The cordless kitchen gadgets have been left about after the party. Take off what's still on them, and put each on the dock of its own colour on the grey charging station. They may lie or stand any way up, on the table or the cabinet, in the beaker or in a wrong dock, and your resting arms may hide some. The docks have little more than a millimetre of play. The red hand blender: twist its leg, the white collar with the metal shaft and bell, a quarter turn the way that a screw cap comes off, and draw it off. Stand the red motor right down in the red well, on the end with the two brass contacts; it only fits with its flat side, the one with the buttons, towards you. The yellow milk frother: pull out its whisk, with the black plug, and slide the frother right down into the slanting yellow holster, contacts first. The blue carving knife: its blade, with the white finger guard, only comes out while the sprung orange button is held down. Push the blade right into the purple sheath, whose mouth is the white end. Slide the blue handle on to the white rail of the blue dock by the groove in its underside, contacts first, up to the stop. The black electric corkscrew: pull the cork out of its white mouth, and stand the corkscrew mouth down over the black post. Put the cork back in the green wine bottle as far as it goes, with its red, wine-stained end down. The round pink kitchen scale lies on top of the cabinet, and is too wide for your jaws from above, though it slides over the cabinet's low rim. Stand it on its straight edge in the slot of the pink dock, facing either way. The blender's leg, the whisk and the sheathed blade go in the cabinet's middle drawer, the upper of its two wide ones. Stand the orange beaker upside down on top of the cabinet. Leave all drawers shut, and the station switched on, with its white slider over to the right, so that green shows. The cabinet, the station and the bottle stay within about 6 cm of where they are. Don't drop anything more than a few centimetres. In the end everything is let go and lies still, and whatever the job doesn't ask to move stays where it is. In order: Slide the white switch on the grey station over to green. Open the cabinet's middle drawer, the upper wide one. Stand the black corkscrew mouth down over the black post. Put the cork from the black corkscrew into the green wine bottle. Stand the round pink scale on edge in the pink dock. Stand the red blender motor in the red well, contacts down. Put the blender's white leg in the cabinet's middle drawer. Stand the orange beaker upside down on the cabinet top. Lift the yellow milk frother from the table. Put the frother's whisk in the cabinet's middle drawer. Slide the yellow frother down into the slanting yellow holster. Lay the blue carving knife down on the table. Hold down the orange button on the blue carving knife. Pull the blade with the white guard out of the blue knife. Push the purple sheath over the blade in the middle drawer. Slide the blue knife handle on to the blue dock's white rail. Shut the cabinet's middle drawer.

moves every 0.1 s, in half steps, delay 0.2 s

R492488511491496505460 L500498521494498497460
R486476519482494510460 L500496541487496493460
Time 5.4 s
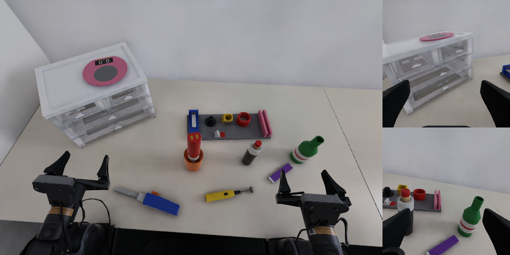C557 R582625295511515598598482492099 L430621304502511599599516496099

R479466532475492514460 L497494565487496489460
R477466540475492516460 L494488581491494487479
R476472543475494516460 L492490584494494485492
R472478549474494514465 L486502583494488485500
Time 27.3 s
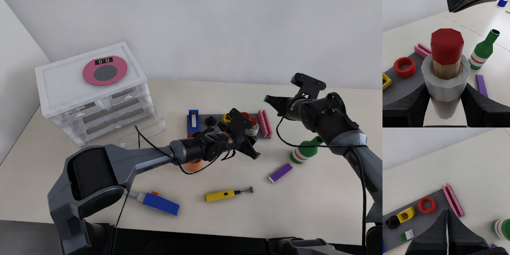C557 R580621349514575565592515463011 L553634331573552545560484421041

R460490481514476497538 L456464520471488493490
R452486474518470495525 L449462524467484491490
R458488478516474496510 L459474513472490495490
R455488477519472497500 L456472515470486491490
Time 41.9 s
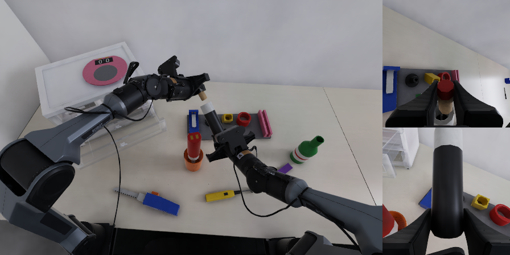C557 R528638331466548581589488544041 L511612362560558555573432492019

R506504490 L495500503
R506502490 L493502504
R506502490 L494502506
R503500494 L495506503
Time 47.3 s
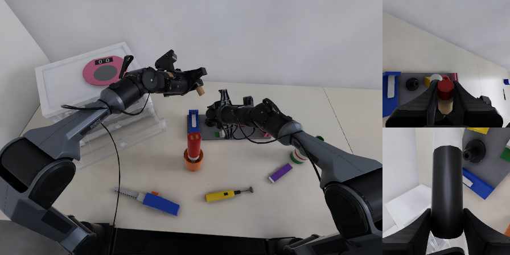C557 R521634353446565554509568427041 L509610364560558555573432492019

R493484516468518541490
R492486514466518542490
R490488515465518540490
R490490515465516540490
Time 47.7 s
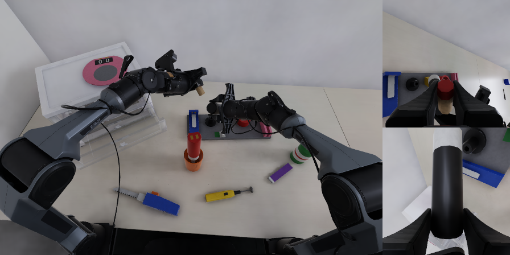C557 R522632357441562552488556418041 L509610364560558555573432492019

R490490515465514540490
R493490516465514540490
R493490516463512541490
R495488521464512543490
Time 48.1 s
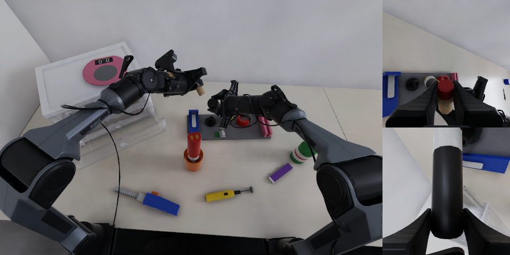C557 R522631360437560549469539413041 L509610364560558555573432492019

R497486524465510544490
R500486525469508542490
R500486521473506538490
R500486516477504533490
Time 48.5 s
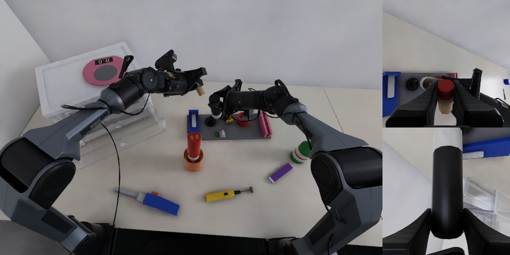C557 R524631365430555546456517412041 L509610364560558555573432492019

R495486507485500527490
R492492502490498519490
R489498497493496516490
R489502497494496515490
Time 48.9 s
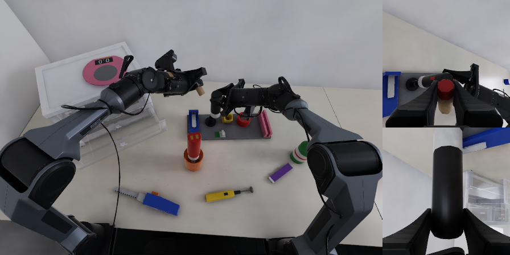C557 R525631368427552545451506413041 L509610364560558555573432492019

R491504496494496515490
R493504495496494514490
R492502493495494512490
R490500490494494510490
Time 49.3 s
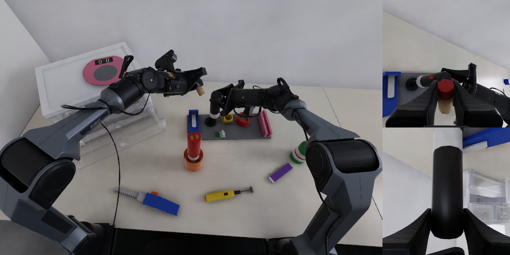C557 R525633369426550545450505413041 L509610364560558555573432492019

R489496488494494510490
R489494488494494510490
R489496488494494510490
R489496488494494510490
R491494491496496509490
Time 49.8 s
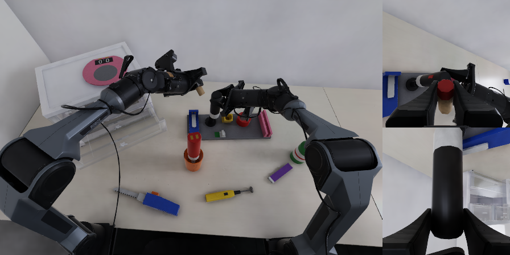C557 R525633369426550544451504413041 L509610364560558555573432492019

R495496496497498506490
hold
hold
hold
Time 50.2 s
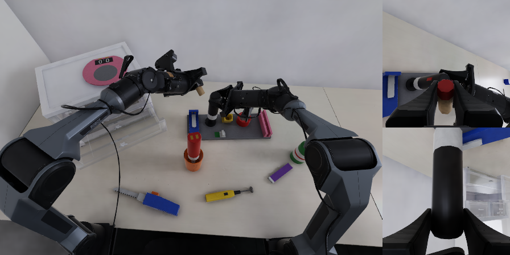C557 R524633368423548542453501412041 L509610364560558555573432492019

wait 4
R497504499
R495510498
R496512497
R496514497
R499514498
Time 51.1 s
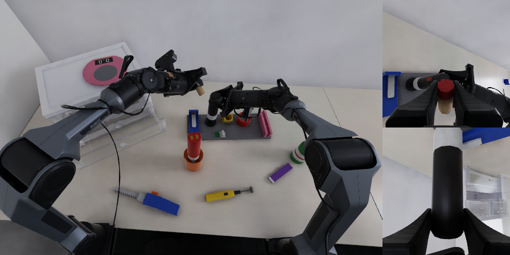C557 R524633368423548542452500412041 L509610364560558555573432492019

R501512502
R500512500
R499510498
R500508496
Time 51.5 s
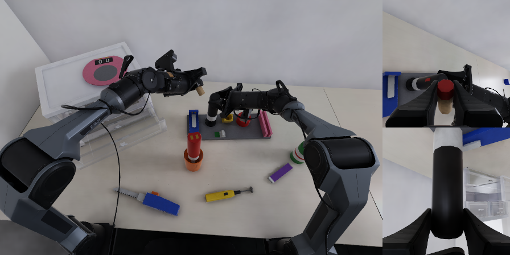C557 R524635368422548541453499412041 L509610364560558555573432492019

R499510494
R501510497
R503508501
R502510504
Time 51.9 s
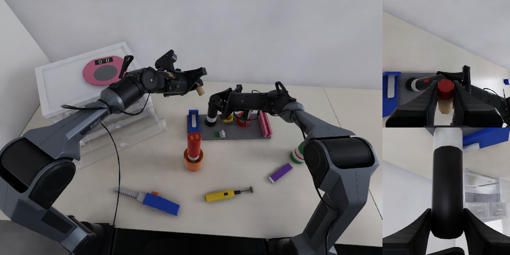C557 R523635367422548541453499412041 L509610364560558555573432492019

R503510505
R500512504
R496516502
R498514501
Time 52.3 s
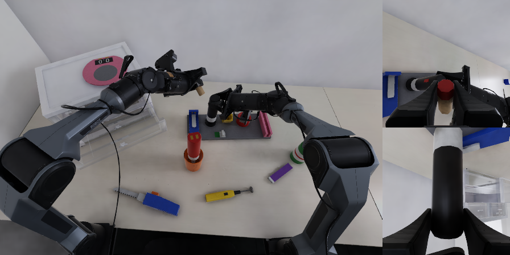C557 R523636367422547541453499412041 L509610364560558555573432492019

R498512501
R498510501
R497508499
R497508499
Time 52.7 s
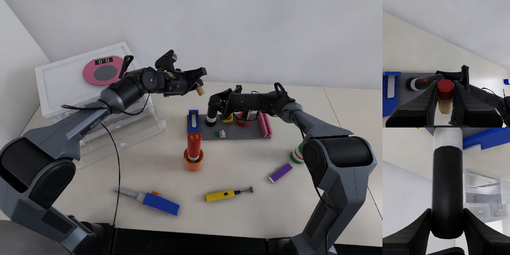C557 R523637368422547541453499412041 L509610364560558555573432492019

R500508500
R500508500
R500506500
hold
hold
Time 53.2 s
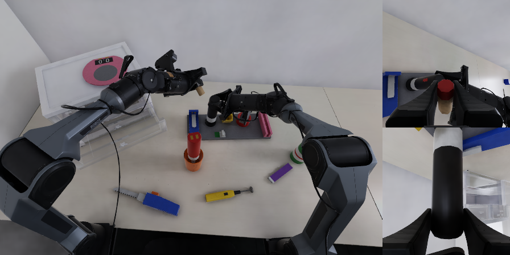C557 R523637368423548542452500412041 L509610364560558555573432492019

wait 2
R500510500
R500518500
R500520500
R500518500
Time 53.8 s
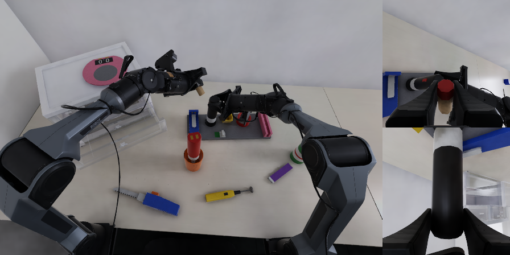C557 R523639368423548542453500412041 L509610364560558555573432492019

R502516499
R502514499
R502514499
R504514498
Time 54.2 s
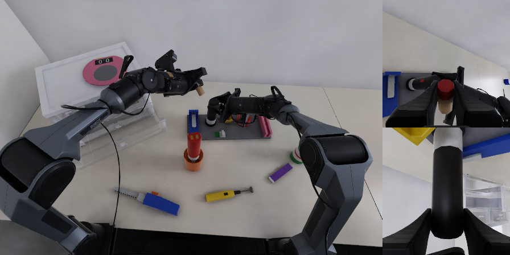C557 R523641368423548542453501412041 L509610364560558555573432492019

R504510498
R504508498
R502506499
R502506499
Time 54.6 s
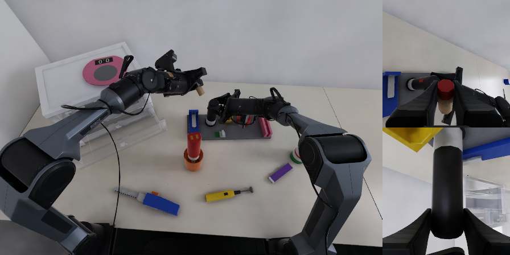C557 R523642368423548542453501412041 L509610364560558555573432492019

R502506499
R502506499
R502506499
R501506497
R502506499
R502506499
R501504497
R501504497
R501504497
R502504499
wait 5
R502504499500500500514 L500496484499492489490
R500504500500500500514 L500492468496486480490
R500504500500500500512 L496484456494478469490
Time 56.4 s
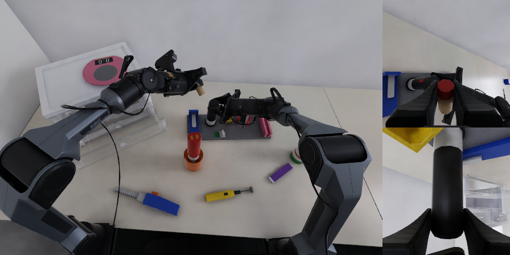C557 R523642368423547542453501412041 L509611363560558555573432492019

R498496501 L498472451497474461490
R511476494 L498468446497470458490
R525466486 L496468447498470460490
R533454482 L494470448497470458490
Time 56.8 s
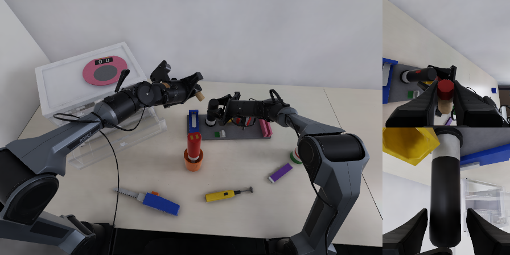C557 R524645367423549541452499412053 L508610355561550561560420505019

R536444478 L492472448497470458490
R524442482 L488476449499470457490
R511444487 L485478449499472457490
R499444478505496497485 L484478450498474455490
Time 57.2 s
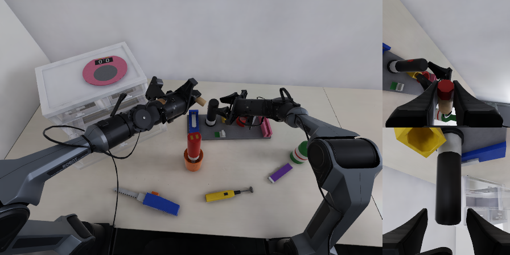C557 R530638365423548543452501412053 L507607347559538571539409516019

R492442468512494493485 L484478450500476459490
R481434453519490489491 L486478458501480465490
R473434442520488487500 L486482467500482470490
R470438441522488486500 L488484475500486475490
